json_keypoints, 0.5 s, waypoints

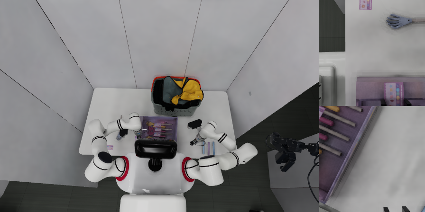R 223 -266 89, 0 8 -100, 42 -91 -7, 25. L 250 125 106, -1 0 -100, 100 -1 -1, 32. Camera -104 -16 1292, 46 1 -89, 2 -100 0
{"right": {"points": [222.4, -275.5, 209.0, 213.2, -245.3, 91.1, 231.8, -286.0, 87.8]}, "left": {"points": [251.7, 124.1, 226.1, 276.5, 124.2, 105.8, 224.1, 124.9, 106.4]}}

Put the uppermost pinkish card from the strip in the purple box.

{"right": {"points": [195.0, -349.9, 162.7, 197.1, -327.9, 42.6, 192.0, -372.6, 42.8]}, "left": {"points": [268.7, -3.2, 183.5, 288.9, -4.2, 63.4, 247.1, -3.4, 63.6]}}
